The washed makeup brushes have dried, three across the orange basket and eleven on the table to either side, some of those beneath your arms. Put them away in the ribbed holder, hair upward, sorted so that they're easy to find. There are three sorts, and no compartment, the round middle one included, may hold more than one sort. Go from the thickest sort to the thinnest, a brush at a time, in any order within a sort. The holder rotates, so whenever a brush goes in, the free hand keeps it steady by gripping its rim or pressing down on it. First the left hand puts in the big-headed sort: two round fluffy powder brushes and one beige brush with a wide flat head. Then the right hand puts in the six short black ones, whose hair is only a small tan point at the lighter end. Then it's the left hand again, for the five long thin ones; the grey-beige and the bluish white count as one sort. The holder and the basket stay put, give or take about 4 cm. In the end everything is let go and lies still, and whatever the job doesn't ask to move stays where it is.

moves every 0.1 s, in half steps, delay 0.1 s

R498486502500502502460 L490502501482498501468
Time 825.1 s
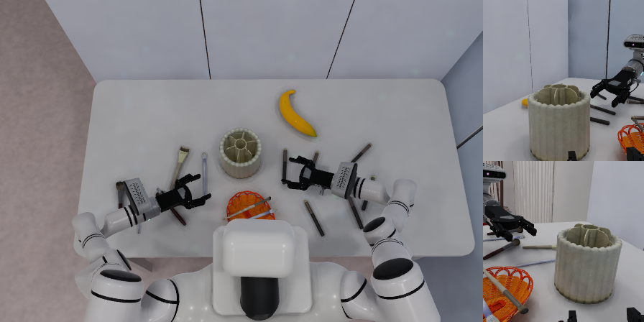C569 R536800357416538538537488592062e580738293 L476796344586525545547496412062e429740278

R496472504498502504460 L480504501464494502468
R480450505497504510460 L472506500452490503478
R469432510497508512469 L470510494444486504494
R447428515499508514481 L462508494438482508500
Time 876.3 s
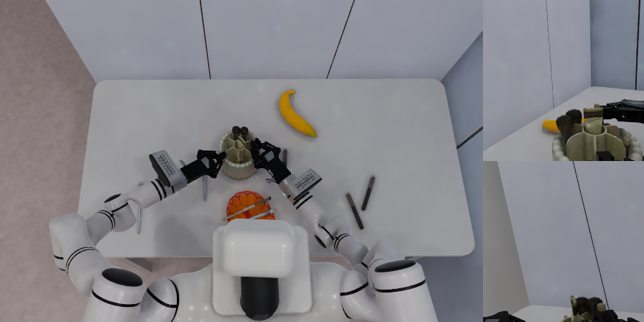C569 R511783374440497580579518559011e577745278 L492787365580524555556500417000e412724289

R506502494500500500509 L500508498
R511500487 L500508498
R524496470 L500508498
R535492460 L500508498
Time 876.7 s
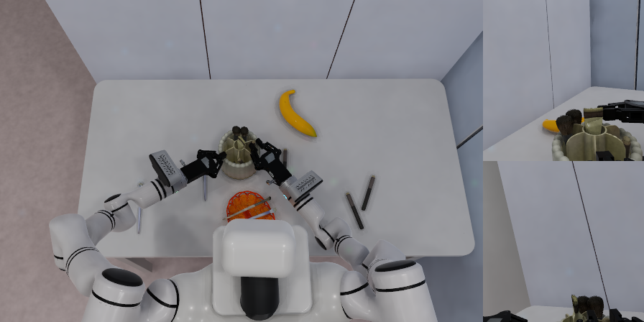C569 R512781371440496580578518560020e581744275 L492787365580524555556500417000e412724289

R548504465480498493500e593482446 L502504500
R555518476459498489500e615464448 L502500500
R567532486443500484500
R567550488433500480500
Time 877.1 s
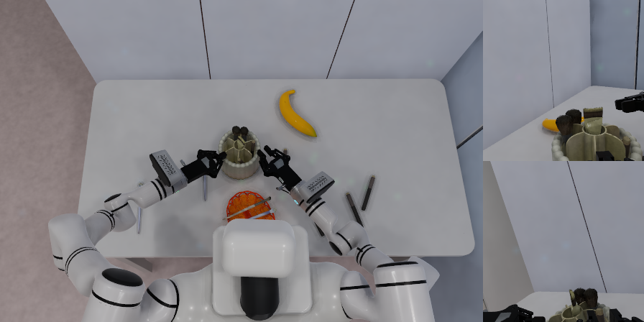C569 R519783365439519577578529555020e597739269 L492787365580525555556500417000e412724289

R564554492428504477500
R560556496426506475500
R548554493426510473500
R546550497428516467500
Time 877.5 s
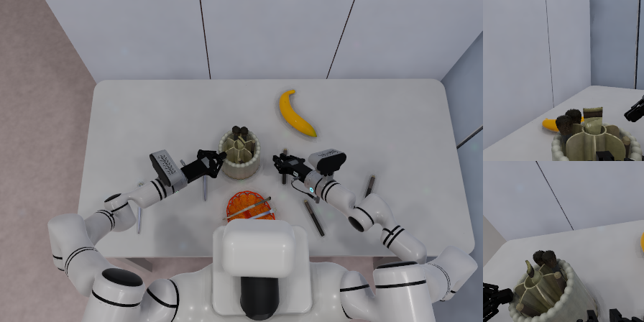C569 R532794364450565557587540530020e606730278 L492787365580525555556500417000e412724289

R530540496434520464500
R524534494439522460500e430452651
R510522495450520463500e412450632
R504510500458518467500
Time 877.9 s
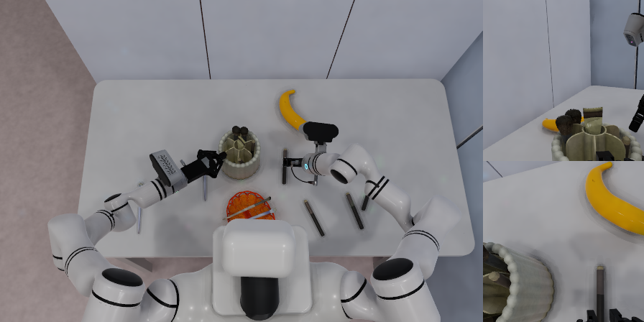C569 R538802363475592531597525501020e599724300 L492787365580525555556500417000e412724289

R496502500477510481500
R488496501494502494500
hold
hold
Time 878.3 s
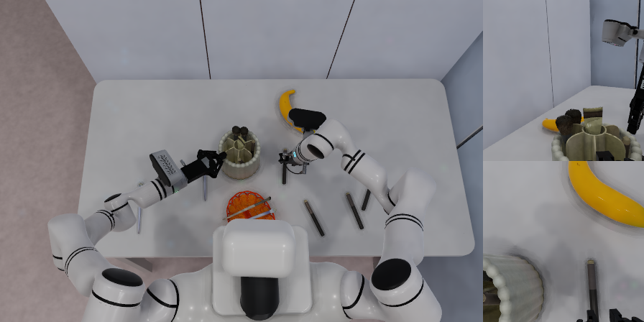C569 R538803363488598518599514492020e588718312 L492787365580525555556500417000e412724289

hold
hold
R501514516
R500526532
R495538550
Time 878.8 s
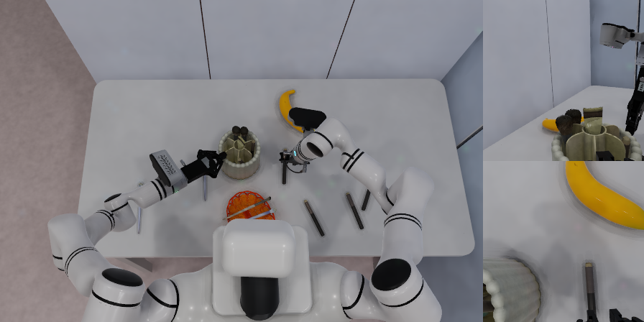C569 R539806366489598518599513492020e585718313 L492787365580525555556500417000e412724289

R490544561
R487542547
R484536527
R485526511
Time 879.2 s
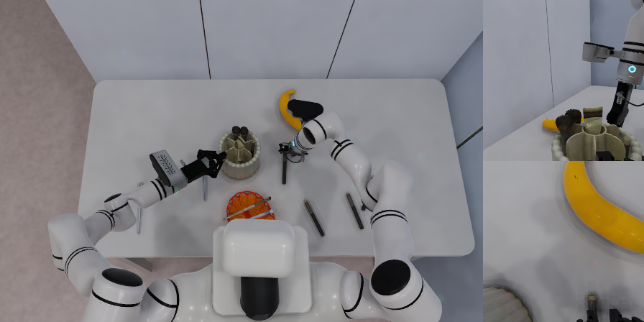C569 R539814376489598518599513492020e576718315 L492787365580525555556500417000e412724289

R490518505
R494512502500500502493
R496510502502500502493
R496506502502500500482
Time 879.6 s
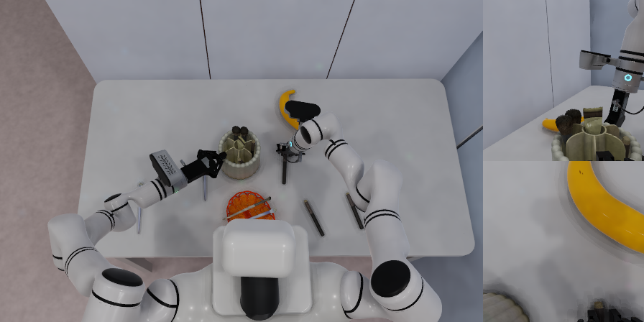C569 R538817377488598518599514492016e572718316 L492787365580525555556500417000e412724289

R498504502500500500486
R500500502498500500490
R500496500500500500490
R500496500500500500490
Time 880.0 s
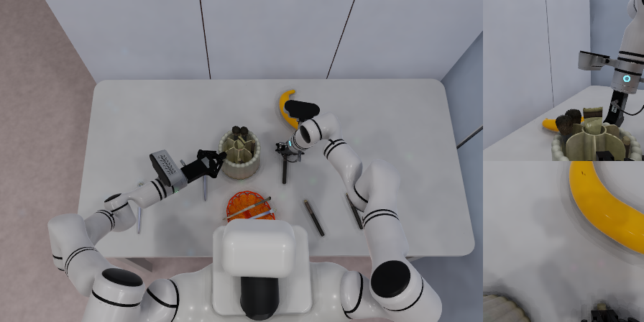C569 R537817377488598518599514492011e571718316 L492787365580525555556500417000e412724289

hold
R504498502
hold
hold
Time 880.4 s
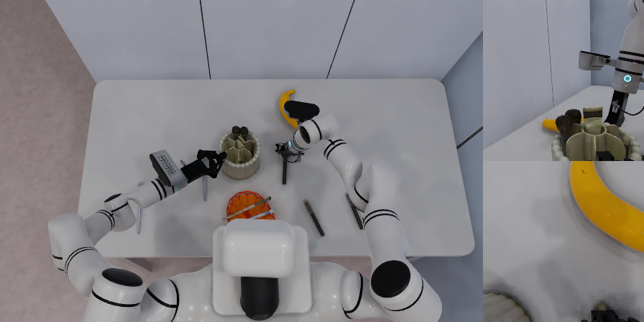C569 R538817377488598518599514492011e572718316 L492787365580525555556500417000e412724289

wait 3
R500484500
R502468498
R498448494514490505490
R493434488529482510490
R487422483541474515490
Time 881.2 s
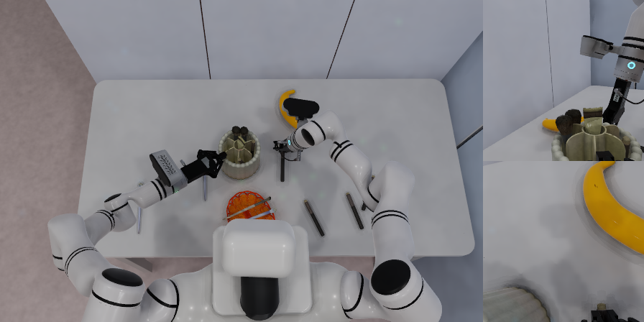C569 R534808376483595524598518498011e580719313 L492787365580525555556500417000e412724289

R485412483549470517490
R469402478555468518490e588536404
R462398476559468518490e569540393
R450398473563470520490
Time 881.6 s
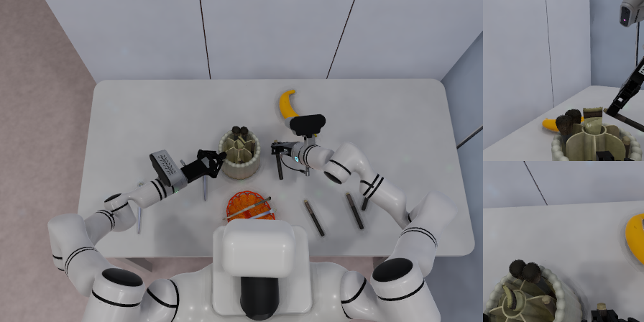C569 R526787373462577551592526529011e600725298 L492787365580525555556500417000e412724289

R446398471565470520490
R440406472565474520490
R436410474565476520490
R434428476563480520490
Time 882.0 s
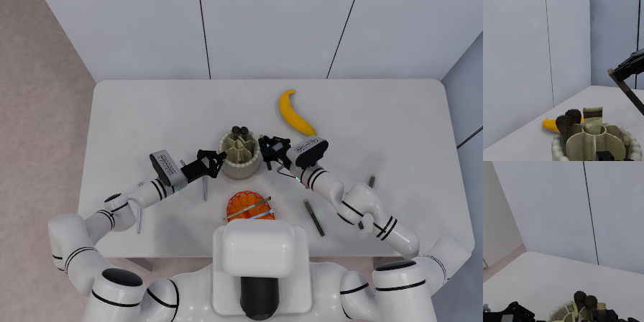C569 R512764367438536570578512562011e603734275 L492787365580525555556500417000e412724289

R437440484563484520490
R443468488553490519490
R445480492547492519490
R468490496525496512490
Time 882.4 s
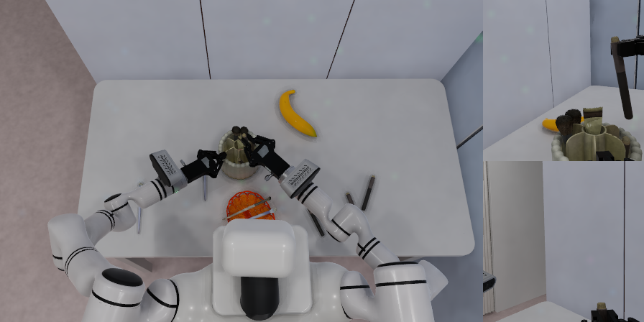C569 R503756365431503572572495569011e595741266 L492787365580525555556500417000e412724289

R482492495507498508490
R494492498
hold
hold
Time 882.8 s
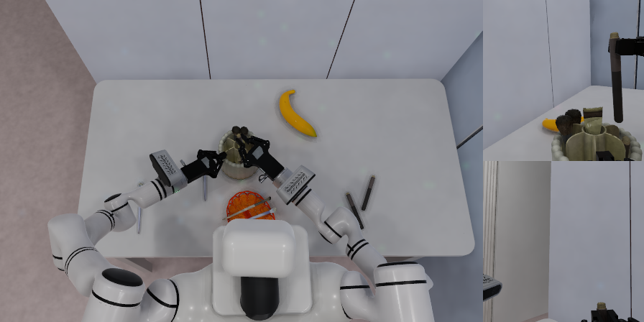C569 R500755365430495571571493570011e588744265 L492787365580525555556500417000e412724289

hold
R500508500 L500504500
R502516498 L500508498
R506544500 L500508498
R510566499 L500508498
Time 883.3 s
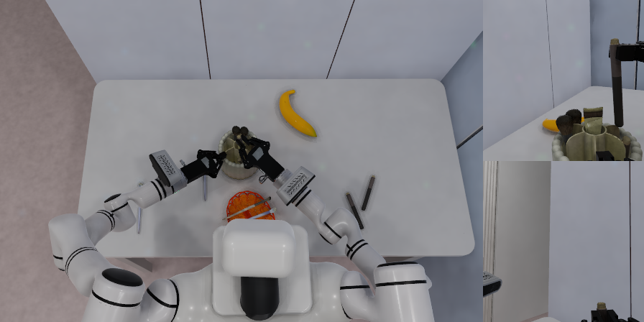C569 R501759365430494571571493570011e586744267 L492787365580524555556500417000e412724289

R510584499 L500508498
R508582497 L500508498
R504566498 L500508498
R498546498 L500508498
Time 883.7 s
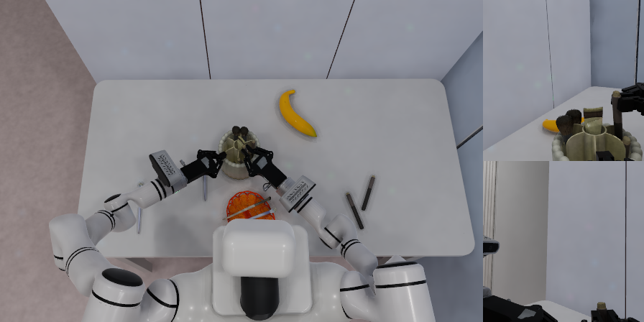C569 R504777365430496571571493570011e580745271 L492787365580524555556500417000e412724289

R496522498 L500508498
R494506498 L500508498
R498500500500498500514 L500508498
R500506500500500500510 L500508498
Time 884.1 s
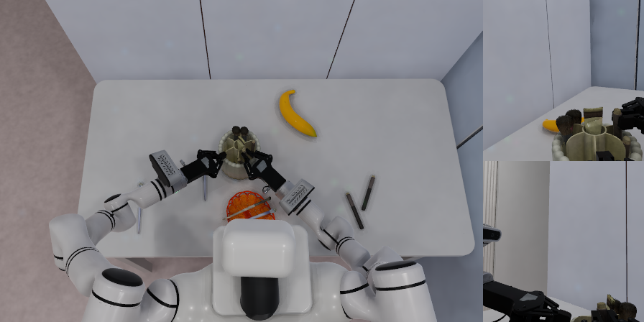C569 R503780365430495571571493570012e577745275 L492787365580524555556500417000e412724289

R508504493500500500508 L500508498
R511500487e522498493 L500508498
R526494474e542496475 L500508498
R546492471 L500508498
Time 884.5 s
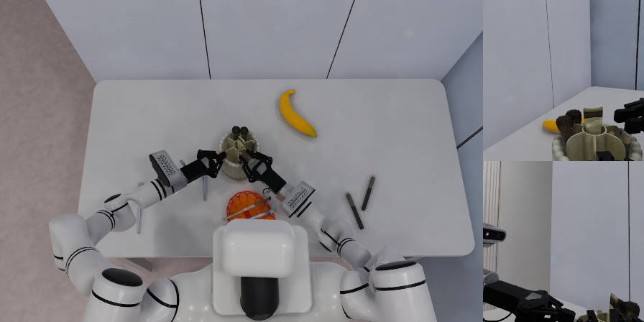C569 R505780362429494570570493571020e581745272 L492787365580524555556500417000e412724289

R566500468486508495500 L502504500
R578510469471512492500 L502500500
R600522473457518489500
R613534475449524487500
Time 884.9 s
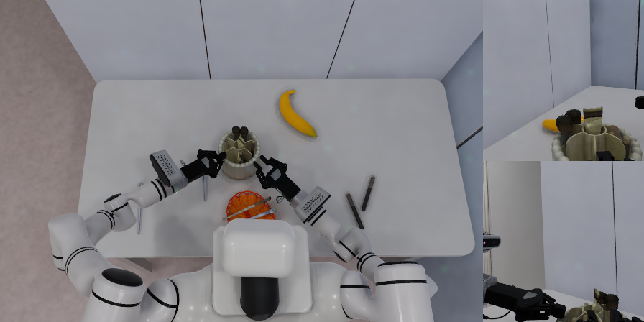C569 R516778357433505574574501567020e593741261 L492787365580525555556500417000e412724289

R623538476443526486500
R629542476437528486500
R635542477437528486500
R635544477437530486500
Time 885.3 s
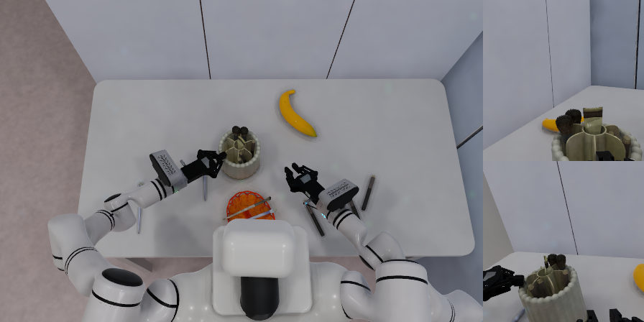C569 R542785352451545575587522544020e611727252 L492787365580525555556500417000e412724289

R637544479435532482500
R631538479437532484500e574406591
R625534482439532484500e564396614
R632528489440530478500
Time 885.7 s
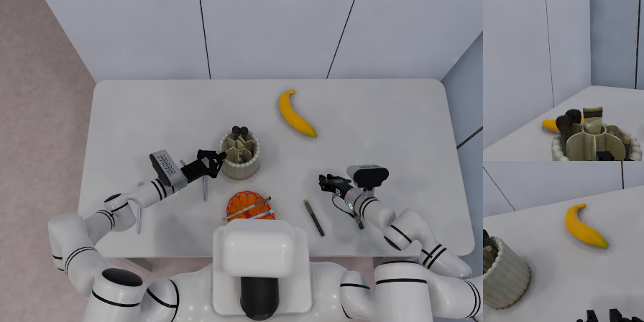C569 R568794348473580554596527508020e623712264 L492787365580525555556500417000e412724289

R618522490443532482500
R612520491443534482500
R592512492447532485500
R578506495451530489500
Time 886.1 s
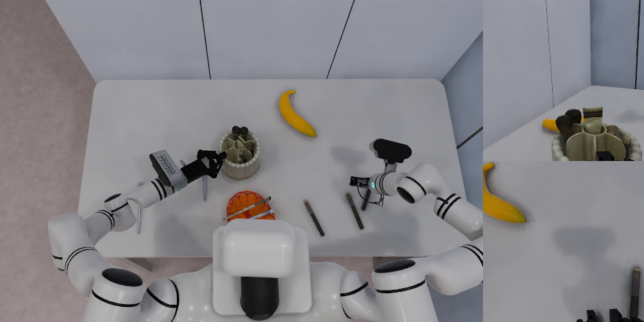C569 R589799345491596525597514480020e625699283 L492787365580525555556500417000e412724289

R556506494457524493500
R538506496464520494500
R510504497480510499500
R496502498494502500500
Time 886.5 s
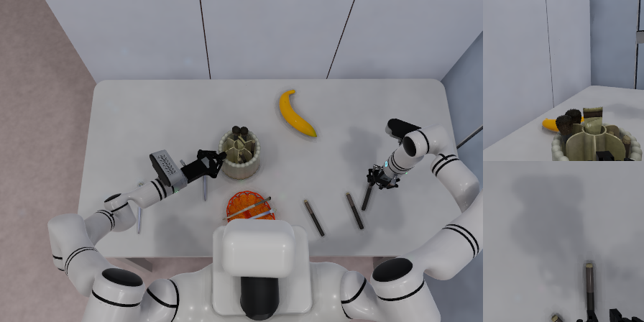C569 R601800345499600498592500462020e619697298 L492787365580525555556500417000e412724289

R496502496
hold
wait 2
R505516510
R509532521
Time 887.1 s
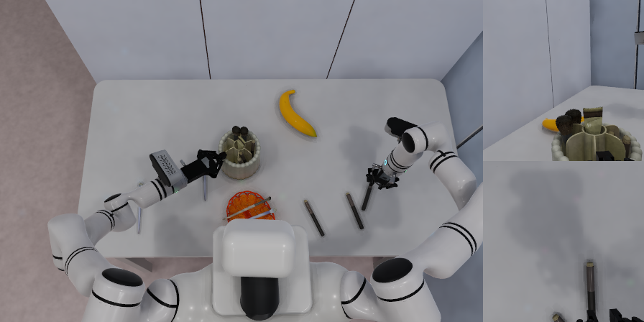C569 R602802345499600497593500462020e616699300 L492787365580525555556500417000e412724289

R510550535
R511562543
R502556532
R493546518
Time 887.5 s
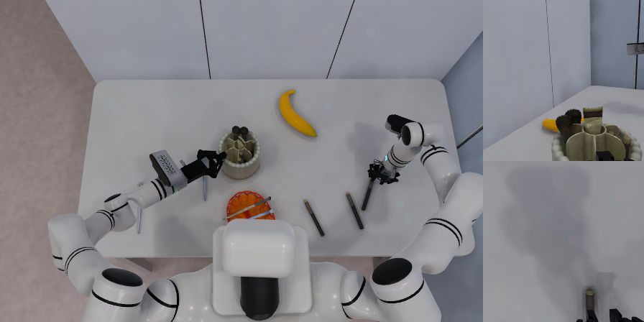C569 R606812352500600497593499462020e609706305 L492787365580525555556500417000e412724289

R491532509
R492524505
R496516500500500500493
R498510502500502500493
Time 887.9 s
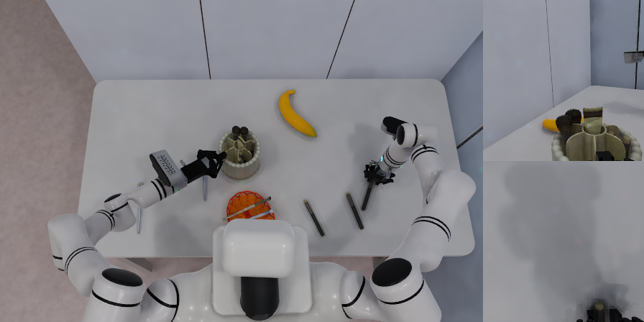C569 R604817353499600496593500462018e604710307 L492787365580525555556500417000e412724289

R500504504500500500482
R502504504500500500486
R502498502500500500490
R502494502502500500490
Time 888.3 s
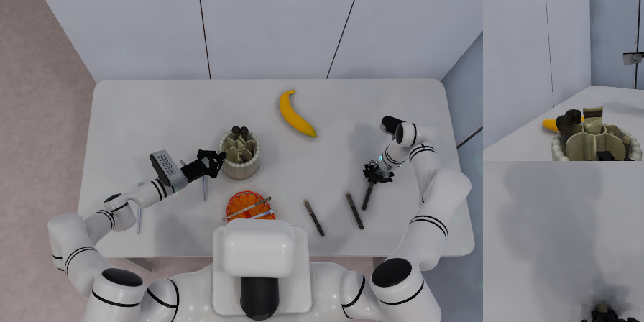C569 R604818353499600496593500462011e603710308 L492787365580525555556500417000e412724289

R502496502502500500490
R506498502
R504498500
R504498500
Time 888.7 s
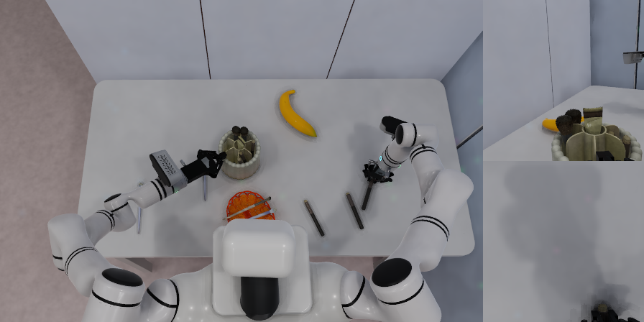C569 R604817353499600497593500463011e604710307 L492787365580525555556500417000e412724289

R504500502
hold
hold
hold
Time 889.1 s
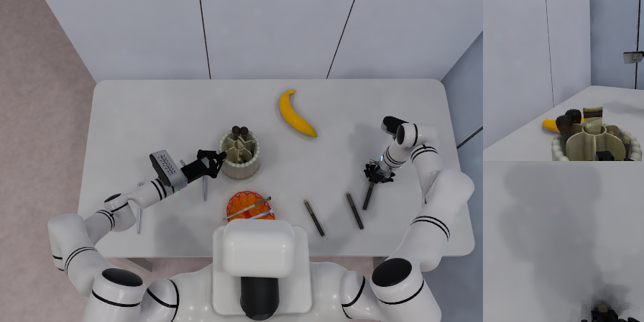C569 R605817353499600497593500462011e605709307 L492787365580525555556500417000e412724289

hold
R498484500
R500468500
R488454507510494503490
R473448512520488507490
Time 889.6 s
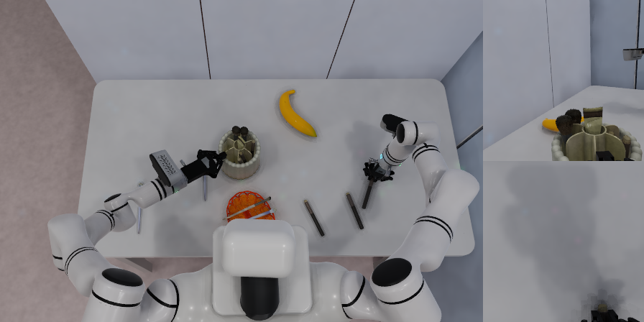C569 R602812354498600500593502464011e609707304 L492787365580525555556500417000e412724289

R451440517531478510490
R445436520537476512490
R427432523543472515490
R419430523545470515490e541500425
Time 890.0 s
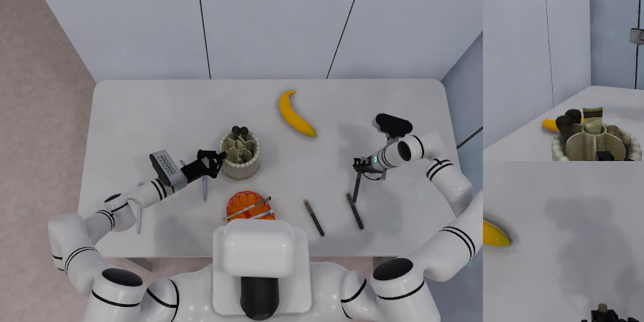C569 R587799359485596524597519484011e620702293 L492787365580525555556500417000e412724289

R403428522547466517490e529514428
R397432521549466517490
R391432519549466519490
R385428525553466521490
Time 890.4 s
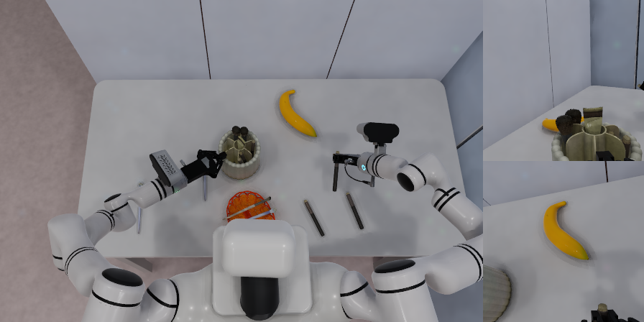C569 R565784364464579549593530519011e624705281 L492787365580525555556500417000e412724289

R381428522551468521490
R379430518551470519490
R379430516551470519490
R377430516551472519490
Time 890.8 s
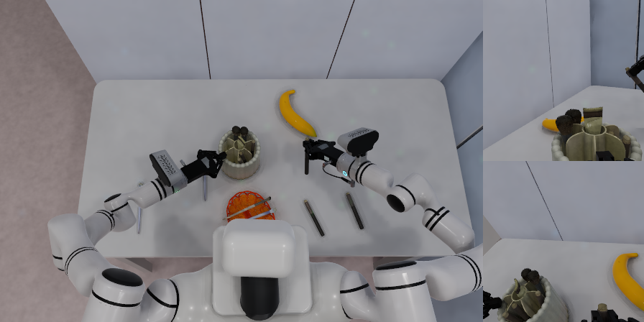C569 R543772368445555562583529548011e623711277 L492787365580525555556500417000e412724289

R387430521549476517490
R389434517549476517490
R403446512545478513490
R409450512543478513490
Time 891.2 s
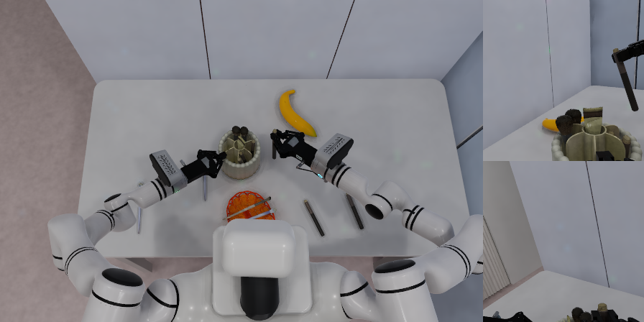C569 R521760370429527565570517570011e617715285 L492787365580525555556500417000e412724289

R424468507537482512490
R440484506531484510490e448536533
R466492502516490507490
R484498497506496502490
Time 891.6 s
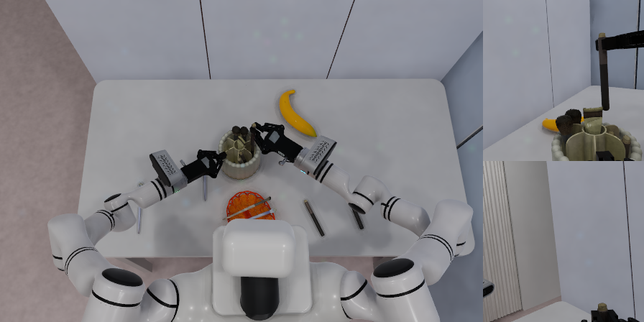C569 R508755372420506559559503580011e609720294 L492787365580525555556500417000e412724289

R496496498
hold
hold
hold
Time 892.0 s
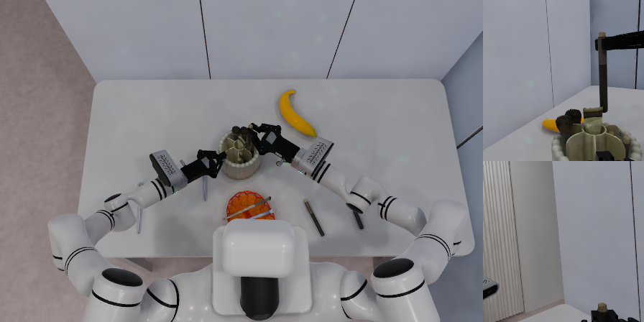C569 R507755372419505559559503581011e607722294 L492787365580525555556500417000e412724289

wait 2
R498510500 L500504500
R496520500498500498490 L500508500
R496550498 L500508500
R496570498 L502508498
R494586496 L500508498
